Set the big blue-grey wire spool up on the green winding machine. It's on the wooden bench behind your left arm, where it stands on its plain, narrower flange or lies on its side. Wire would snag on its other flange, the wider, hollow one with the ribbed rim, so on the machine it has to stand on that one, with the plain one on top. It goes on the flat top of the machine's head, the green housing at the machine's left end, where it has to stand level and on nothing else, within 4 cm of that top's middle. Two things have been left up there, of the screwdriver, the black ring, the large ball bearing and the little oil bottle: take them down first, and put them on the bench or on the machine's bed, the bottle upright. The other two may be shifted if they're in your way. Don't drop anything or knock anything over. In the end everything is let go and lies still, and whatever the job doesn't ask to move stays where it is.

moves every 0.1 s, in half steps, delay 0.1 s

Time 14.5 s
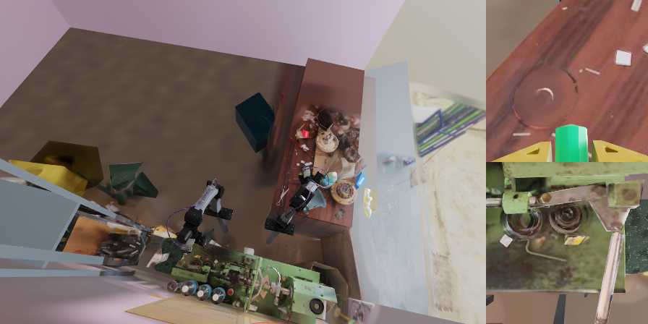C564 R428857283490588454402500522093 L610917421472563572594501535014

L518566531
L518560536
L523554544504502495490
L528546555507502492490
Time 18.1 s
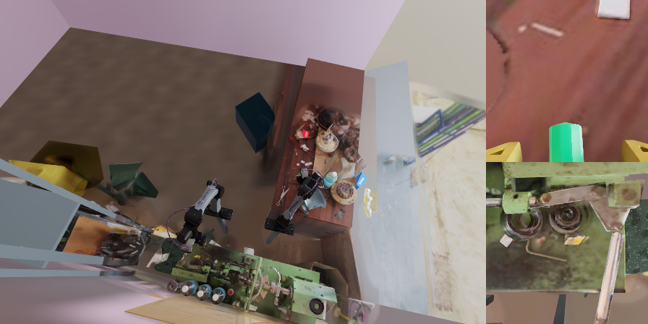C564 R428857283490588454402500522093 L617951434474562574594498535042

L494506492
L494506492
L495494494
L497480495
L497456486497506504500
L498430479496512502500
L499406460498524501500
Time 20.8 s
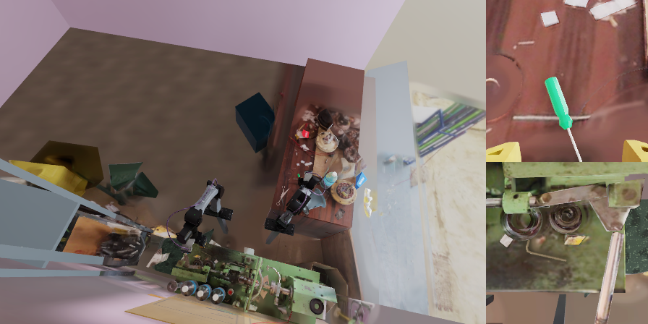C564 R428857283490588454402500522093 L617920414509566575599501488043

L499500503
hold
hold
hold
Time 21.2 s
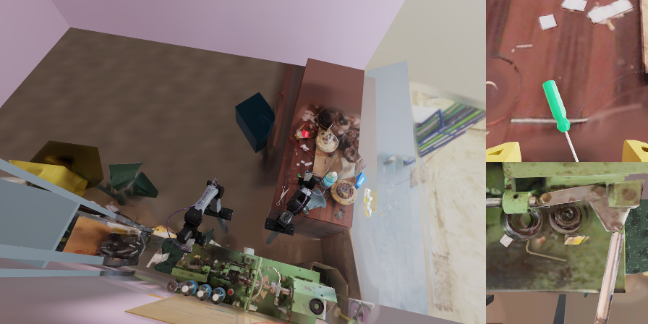C564 R428857283490588454402500522093 L618920414509565575599500488043

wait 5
L502500499
L519498493498506501500
L543492482498514501500
L571486468498524501500
L600478453498532501500
L621466438497542499500
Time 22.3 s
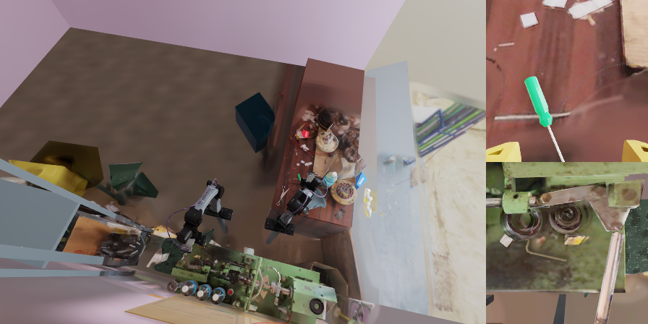C564 R428857283490588454402500522093 L626919410516565574598501478043

L639460420496548500500
L648456394494556501500
L656452366492564502500
L654448337491570505500
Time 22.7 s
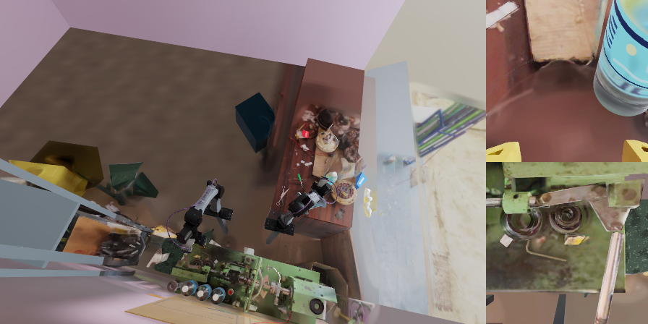C564 R428857283490588454402500522093 L650914395536564568588501453043

L647442309491576505500
L634434284491580505500
L615430261493582504500
L593426240494584505500
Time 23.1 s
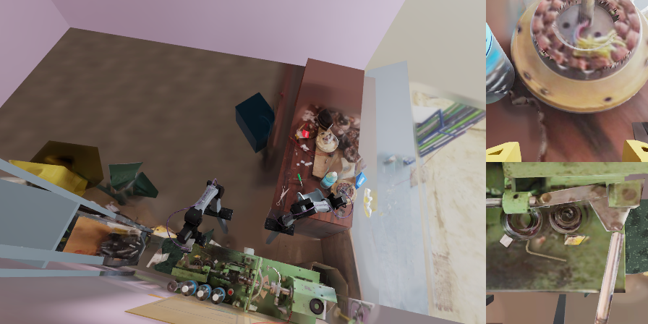C564 R428857283490588454402500522093 L674905362559565548561502421043

L564424222494588505500
L531420212495590507500
L494418206495590507500
L481440303495562507500
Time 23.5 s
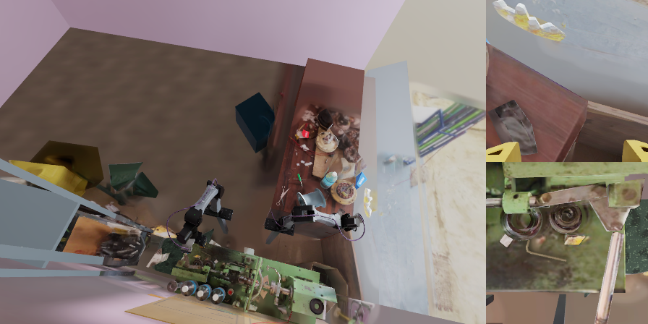C564 R428857283490588454402500522093 L685894315574565516518503402043

L457440304496562509500
L430436295498568510500
L399420253497582508500
L412434307496566505500
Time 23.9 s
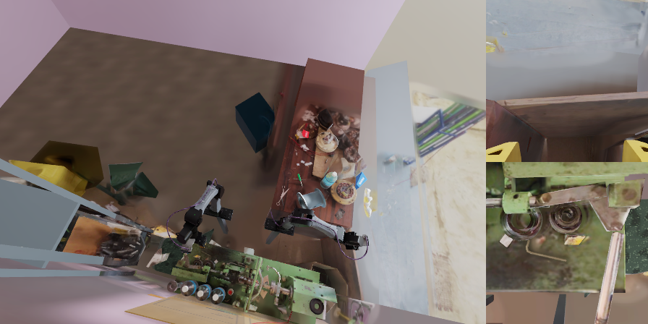C564 R428857283490588454402500522093 L678886280574567490483503401043

L392434326497564506500
L373434341497564508500
L338422318498574505500
L365438360497560506500
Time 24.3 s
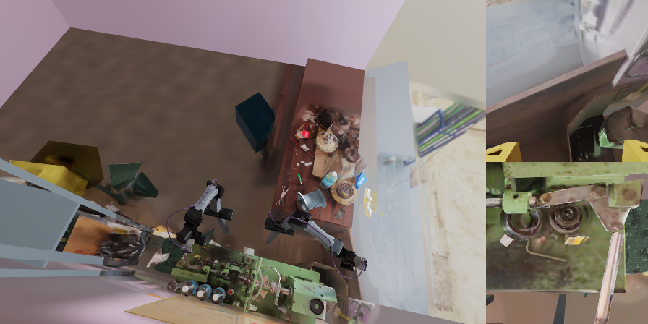C564 R428857283490588454402500522093 L661877249566567465450503413043

L355440386497558508500
L350440406499556507500
L321430397498564505500
L296426393497570506500
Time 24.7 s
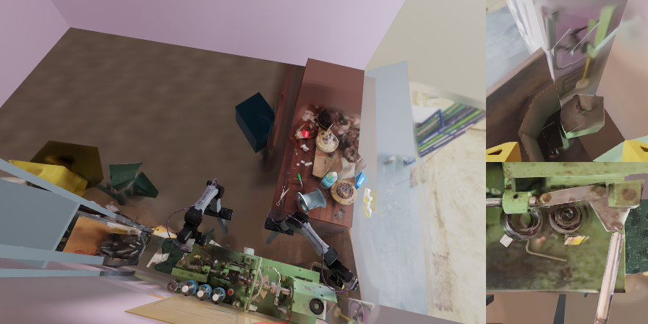C564 R428857283490588454402500522093 L638871228552568448427503432043

L309428423497564506500
L336436452498554505500
L357446472499546507500
L379454484499540507500
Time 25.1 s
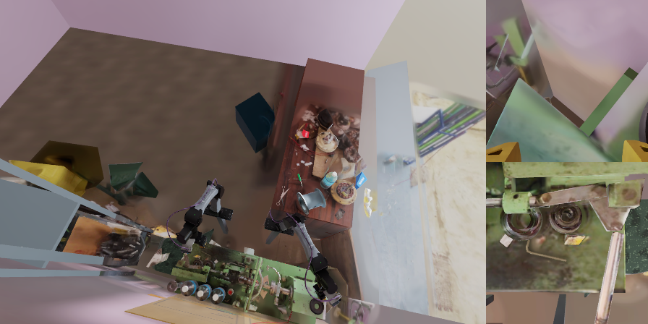C564 R428857283490588454402500522093 L611863215534567434410503457043

L405460495499532507500
L431466502499524507500
L456470507498516505500
L472472510497512506500
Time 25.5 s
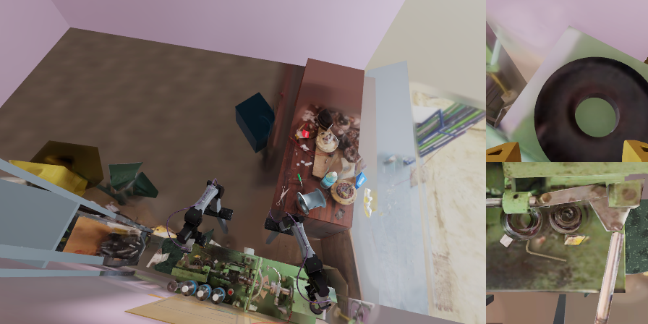C564 R428857283490588454402500522093 L602861213526568432406503467043

L476474510497510506500
L478472509497508506500
L478474509497508506500
L478474509497508506500
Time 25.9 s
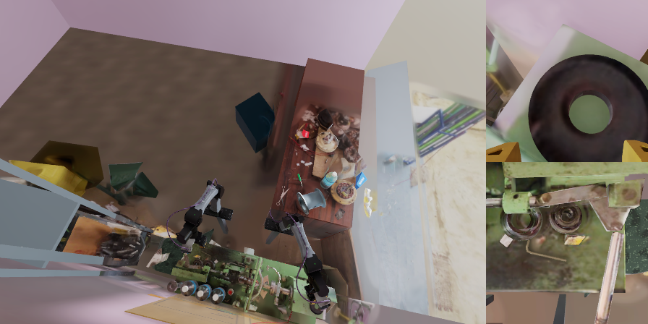C564 R428857283490588454402500522093 L601861213525569432405503467043

L481474507496508505500
L487482505497506504500
L491494500
L496504500
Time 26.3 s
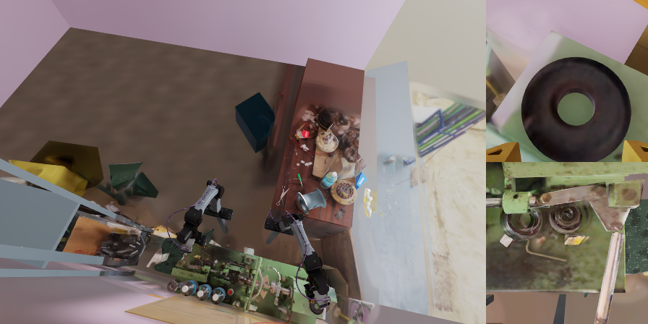C564 R428857283490588454402500522093 L599856214522567429405500470043

L499508498
L502506499
L503506496
L503504496
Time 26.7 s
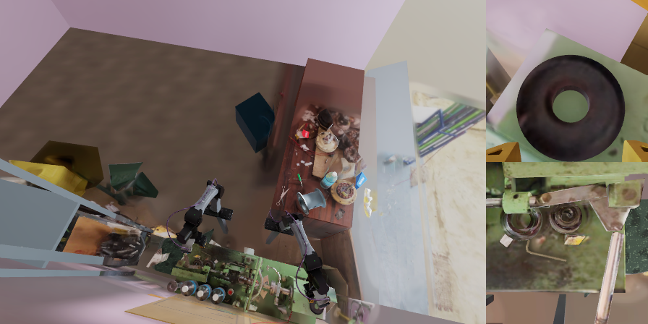C564 R428857283490588454402500522093 L598857214521568429404500471043

L503504496
L503504496
L503504496
L503504496
L503504496
L504504498
L504504498
L501504497
L501504497
L502504499
L502504499
L502504499
L503508494500498500540
L504512491500498500540
L505518484499498498531
L507524478497498499511
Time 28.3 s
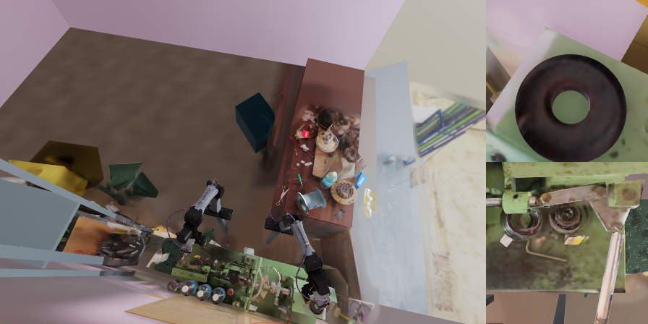C564 R428857283490588454402500522093 L599858214521568430404500471087

L508528471497498499506
L509536470
L509542470
L509542473
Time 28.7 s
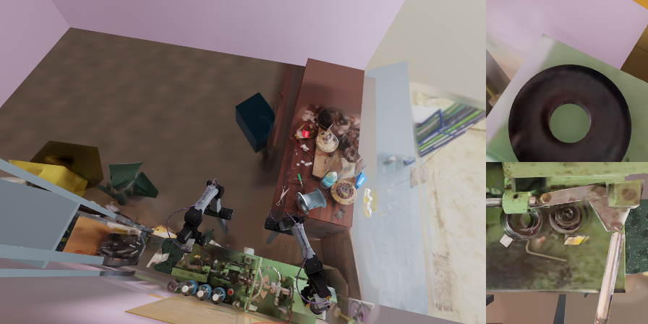C564 R428857283490588454402500522093 L599861210521568430404500471092

L509532478
L508528480
L507526483
L507528483
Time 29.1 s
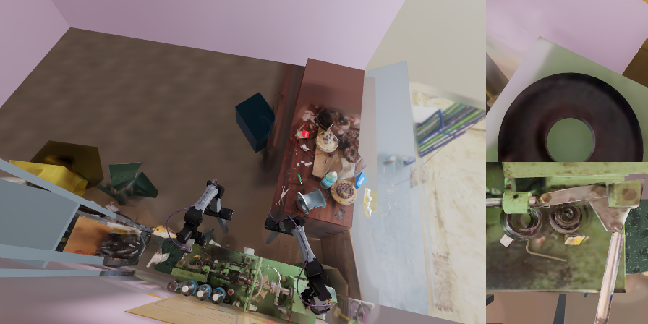C564 R428857283490588454402500522093 L600864207521568430404500471092

L505530484
L505530484
L506530486
L506526490
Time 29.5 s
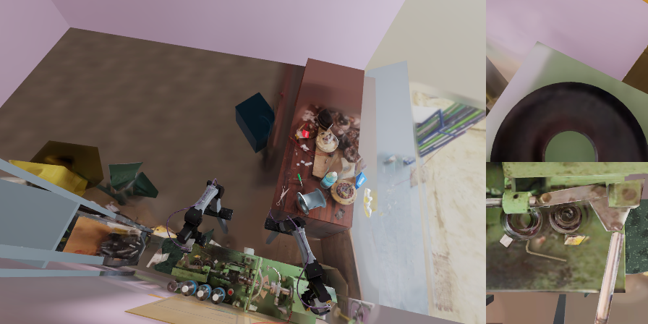C564 R428857283490588454402500522093 L601866205521568429404500471092

L505524493
L504520495
L503520496
L503520496
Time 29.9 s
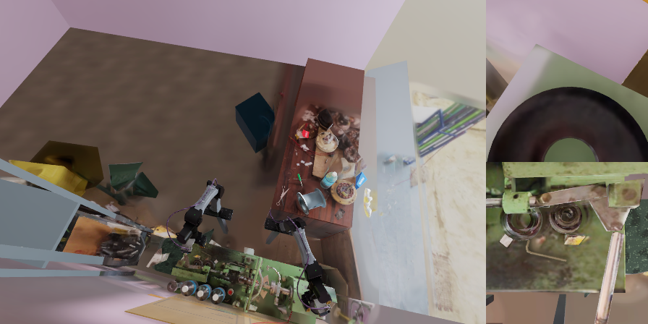C564 R428857283490588454402500522093 L601866205521567429404500471092

L504520498
L504514498
L504506498
hold
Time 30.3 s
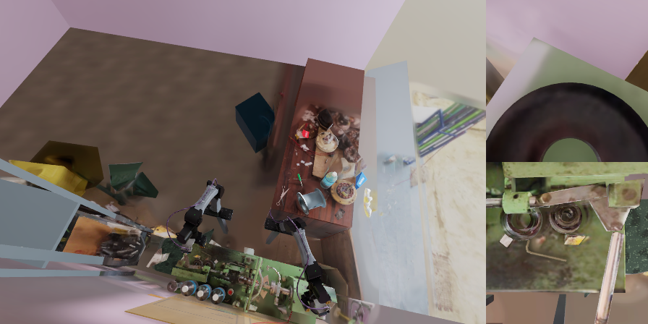C564 R428857283490588454402500522093 L601868204521568429404500471092

hold
hold
hold
hold
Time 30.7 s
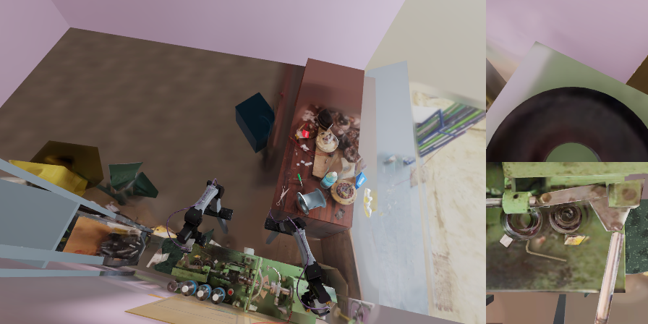C564 R428857283490588454402500522093 L601868204522567429404500471092

hold
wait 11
L499502503502500499460
L499502503502500499460
L499502503502500499460
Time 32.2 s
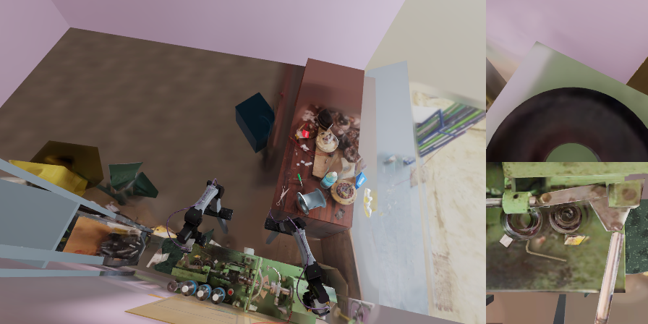C564 R428857283490588454402500522093 L601868204522567429405500470074

L499502503502500499460
L499502503502500499460
L502486504
L503472505
L508438516500498500490
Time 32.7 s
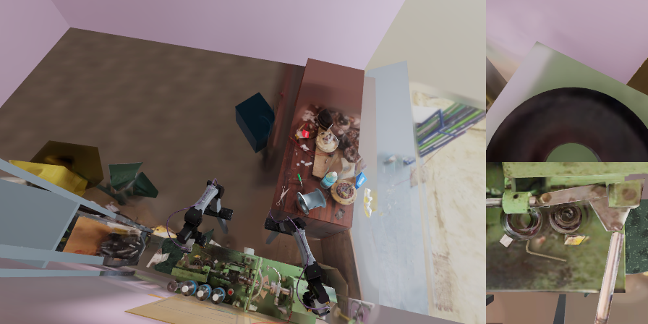C564 R428857283490588454402500522093 L601868204522567430405500470074

L515406524500496500490
L517396525496494500490
L517406525493496499490
L516446523
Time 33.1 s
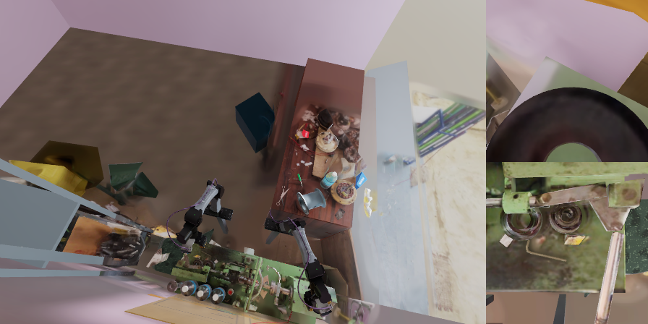C564 R428857283490588454402500522093 L601857207523567430405501469074

L514468518
L510470511
L511464503493498499490
L512460501490498498490
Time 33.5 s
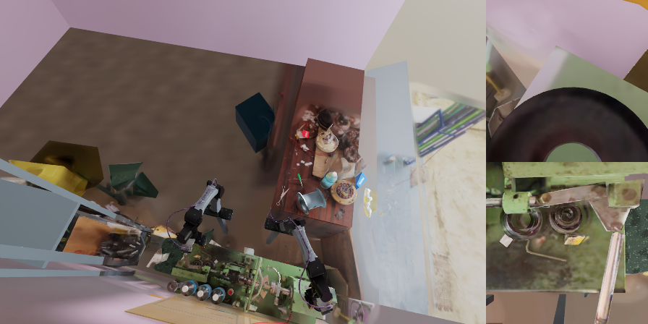C564 R428857283490588454402500522093 L602858209523571433405501469074

L511458499490498498490
L510464497490498498490
L506478499493500499490
L502492499
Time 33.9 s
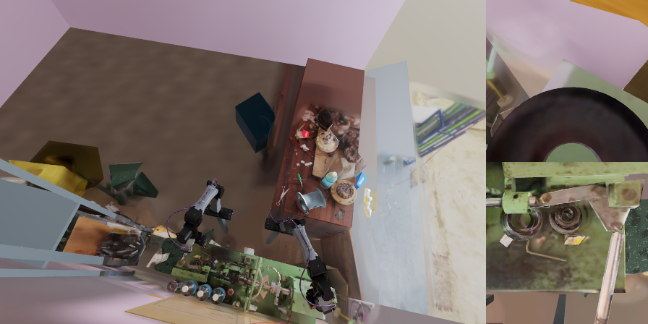C564 R428857283490588454402500522093 L603854209524568431405501467074

L499496498
L496496497
L496496497
L497496499
L497496499
L497496499
L497496499
L497496499
L497496499
L497496499
hold
L497496499
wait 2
L505500502500498500490
